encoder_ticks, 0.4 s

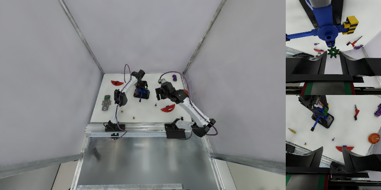R joints 38 68 80 -60 11 15, 236 -148 277, 63 25 -73, 35 -94 -3, 69. L joints -32 136 135 -77 10 -108, 404 -22 146, 9 -27 -96, 96 -24 16, 44. Camera -146 2 970, 49 1 -87, -1 -100 -2
2485,2819,2953,1361,2176,2214,69,1686,3590,3587,1172,2167,824,44

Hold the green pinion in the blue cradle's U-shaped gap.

2485,2819,2953,1361,2176,2214,69,1691,3548,3490,1219,2175,794,0
